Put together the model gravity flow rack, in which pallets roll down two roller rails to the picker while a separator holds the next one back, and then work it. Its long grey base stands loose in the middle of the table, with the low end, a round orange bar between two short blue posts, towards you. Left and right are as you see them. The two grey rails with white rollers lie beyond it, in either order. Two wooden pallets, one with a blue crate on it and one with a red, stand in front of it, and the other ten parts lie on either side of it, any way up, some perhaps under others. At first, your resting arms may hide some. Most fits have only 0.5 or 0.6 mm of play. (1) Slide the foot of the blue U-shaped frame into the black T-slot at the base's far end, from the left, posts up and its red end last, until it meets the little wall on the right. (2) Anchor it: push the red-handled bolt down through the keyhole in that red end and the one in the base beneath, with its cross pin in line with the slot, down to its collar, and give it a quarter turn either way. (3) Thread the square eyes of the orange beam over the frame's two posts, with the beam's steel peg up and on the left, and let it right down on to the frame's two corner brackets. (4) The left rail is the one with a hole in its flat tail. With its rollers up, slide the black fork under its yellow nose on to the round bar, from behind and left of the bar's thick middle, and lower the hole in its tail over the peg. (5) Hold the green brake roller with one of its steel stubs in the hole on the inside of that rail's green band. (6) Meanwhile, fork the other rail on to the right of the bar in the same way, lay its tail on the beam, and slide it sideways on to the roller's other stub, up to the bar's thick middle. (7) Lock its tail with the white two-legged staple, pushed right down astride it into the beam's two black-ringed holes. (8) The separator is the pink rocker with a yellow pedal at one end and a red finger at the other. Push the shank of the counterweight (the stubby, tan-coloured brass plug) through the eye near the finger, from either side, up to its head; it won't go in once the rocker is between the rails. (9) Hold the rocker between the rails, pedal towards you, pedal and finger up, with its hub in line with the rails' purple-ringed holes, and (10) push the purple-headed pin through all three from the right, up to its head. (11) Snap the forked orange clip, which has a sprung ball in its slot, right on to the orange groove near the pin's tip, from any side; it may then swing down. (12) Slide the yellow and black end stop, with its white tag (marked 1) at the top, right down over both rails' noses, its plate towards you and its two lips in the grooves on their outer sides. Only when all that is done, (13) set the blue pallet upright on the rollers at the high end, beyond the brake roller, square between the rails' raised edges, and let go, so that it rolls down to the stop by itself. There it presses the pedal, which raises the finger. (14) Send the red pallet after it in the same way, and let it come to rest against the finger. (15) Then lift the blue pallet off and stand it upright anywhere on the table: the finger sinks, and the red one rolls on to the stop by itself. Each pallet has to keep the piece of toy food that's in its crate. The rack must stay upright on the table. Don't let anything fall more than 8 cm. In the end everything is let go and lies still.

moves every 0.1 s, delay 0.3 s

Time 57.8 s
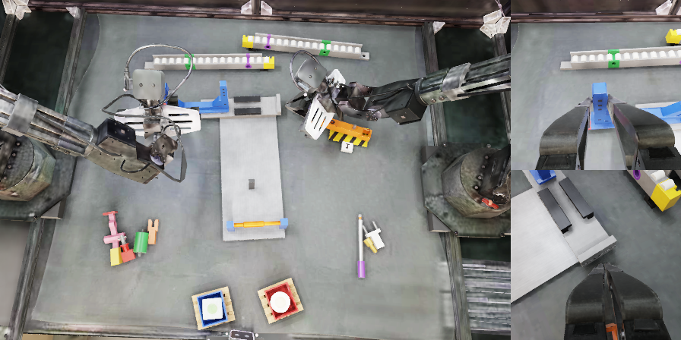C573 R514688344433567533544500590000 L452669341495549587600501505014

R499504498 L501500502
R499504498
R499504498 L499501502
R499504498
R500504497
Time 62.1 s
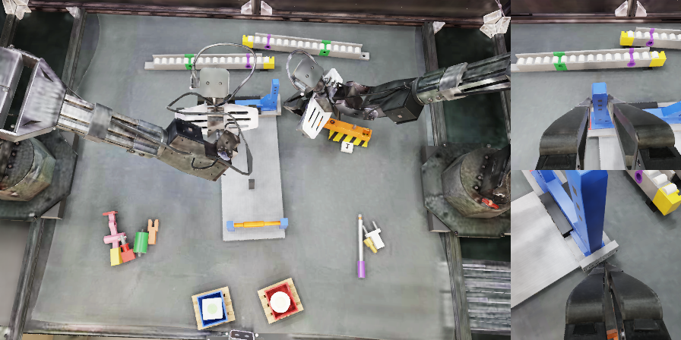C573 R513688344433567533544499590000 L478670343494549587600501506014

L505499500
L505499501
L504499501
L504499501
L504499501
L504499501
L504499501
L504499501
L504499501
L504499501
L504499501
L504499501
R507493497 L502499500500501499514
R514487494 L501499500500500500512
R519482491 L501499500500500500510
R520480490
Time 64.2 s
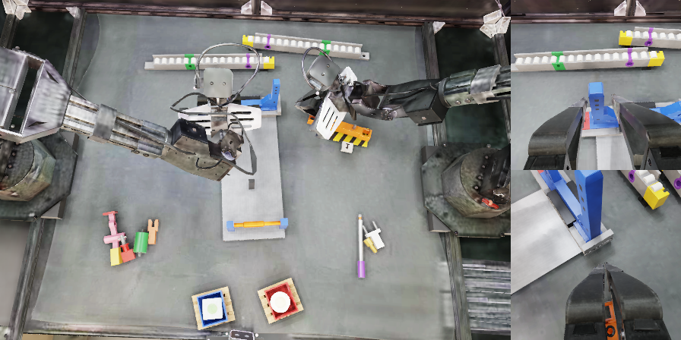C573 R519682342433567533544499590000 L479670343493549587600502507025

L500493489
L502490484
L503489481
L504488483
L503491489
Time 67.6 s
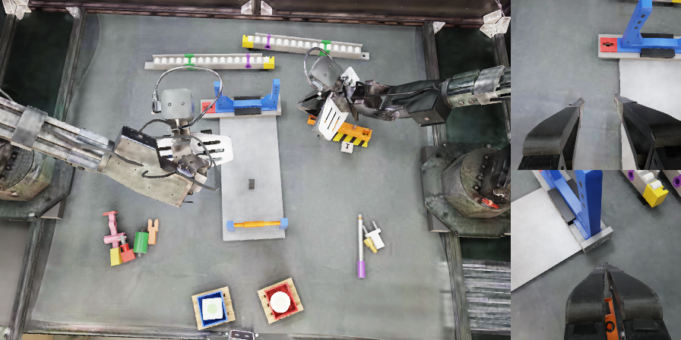C573 R520682341433567533544499590000 L467668315495578563599496513031

L474514471484496498500
L478513476486497499500
L477513475486496499500
L473514472484496498500
L477513475487497498500
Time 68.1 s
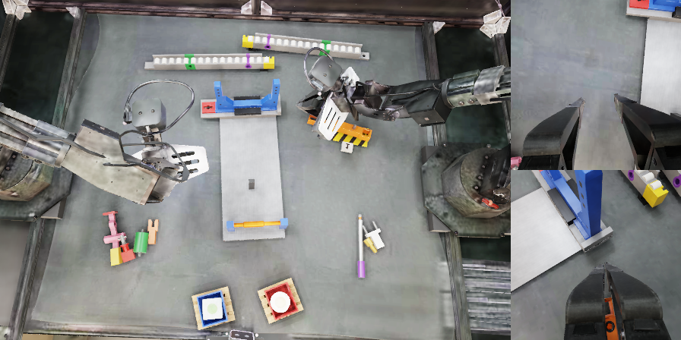C573 R520682341433567533544499590000 L458671303498590543598494519031

L476514474486496499500
L473515471484495499500
L477514476486496499500
L476514475486496499500
L473515472484496499500
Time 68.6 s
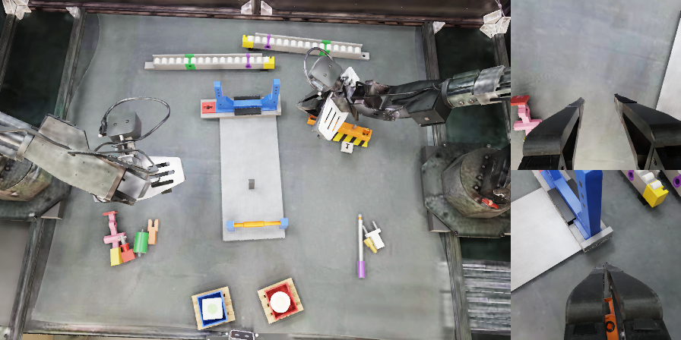C573 R520682341433567533544499590000 L449674291501598521597493524031

L476514475487497500500
L478514478488497500500
L479513480489497500500
L481513482490498501500
L483512486492498501500
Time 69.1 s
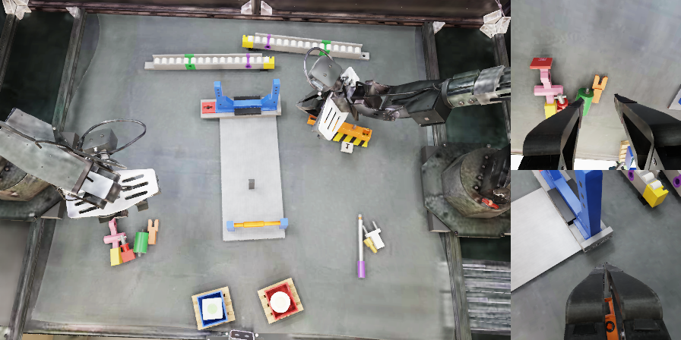C573 R520682341433567533544499590000 L440676280507600499595494530031

L487511491495498502500
L488511493496498502500
L489511493496498503500
L489511494496498503500
L489511495497499503500
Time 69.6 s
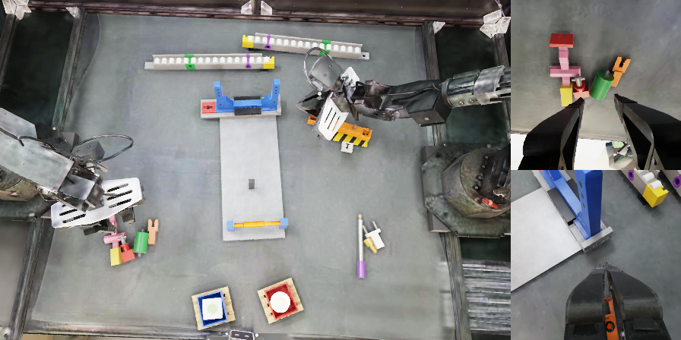C573 R520682341433567533544499590000 L435678273510598485594495533031

L489511494497499502500
L489511494497499502500
L490510496498499503500
L492510499499499503500
L493509501500499503500
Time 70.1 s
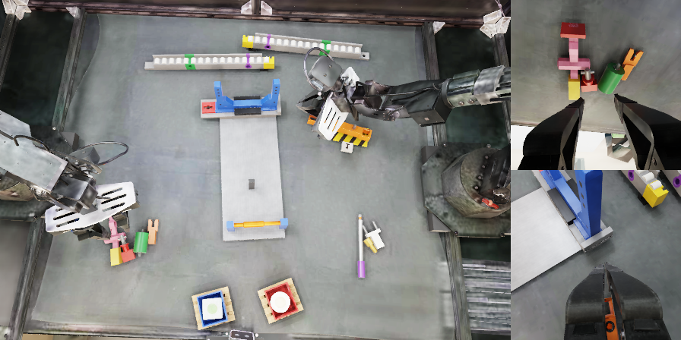C573 R520682341433567533544499590000 L433678270512597479594496534031

L494510502501499504500
L494510502501499504500
L494510502501499504500
L495507502501499503500
L497505501
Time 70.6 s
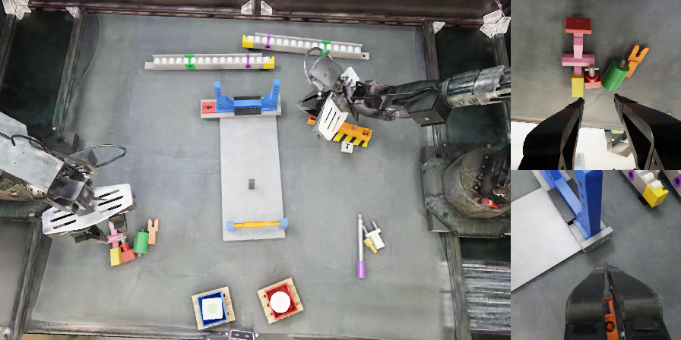C573 R520682341433567533544499590000 L432679269512597477594496534031

L498503501
hold
hold
hold
hold
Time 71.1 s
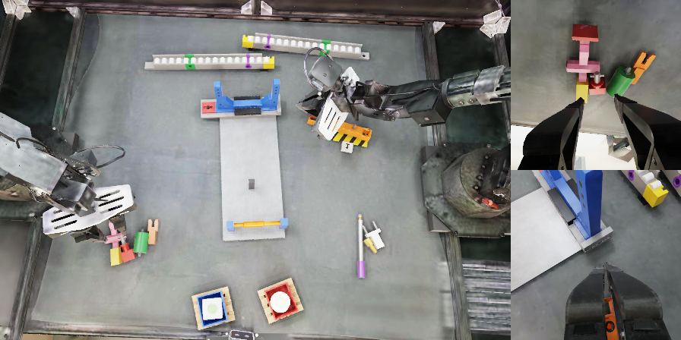C573 R520682341433567533544499590000 L431681269509597478594499534031

L502509498
L502517497501500501500
L503517496
L502514496
L501512497
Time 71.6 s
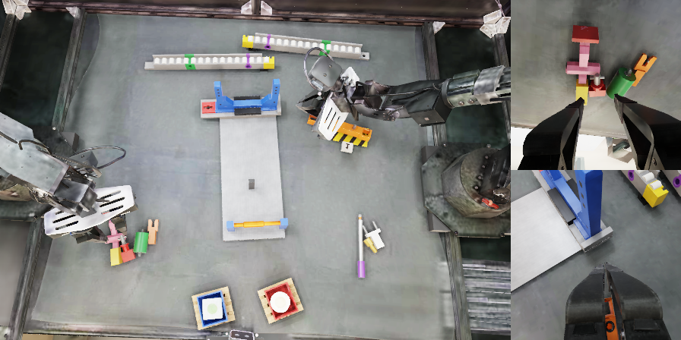C573 R520682341433567533544499590000 L431683269509597479594499535031

L501511497500500501500
L501507498
L501506498
L502506498
L502507497
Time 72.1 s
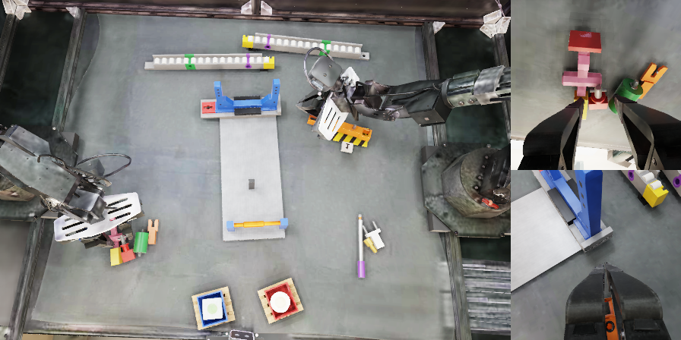C573 R520682341433567533544499590000 L431689268508598479593500536031

L501507497
L500505498
L500503499
L499503500
L499502500
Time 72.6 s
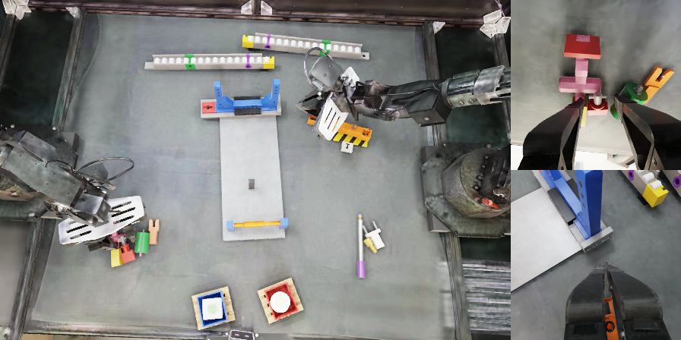C573 R520682341433567533544499590000 L432691267508597479593500536031

L499502500
L499502500
L499502500
L499502500
L499502500
L499502500
L499502500
L499502500
L499502500
L499502500
L499502500500501500469
L499502500500501500469
L498502502501501500482
L498502503501501500489
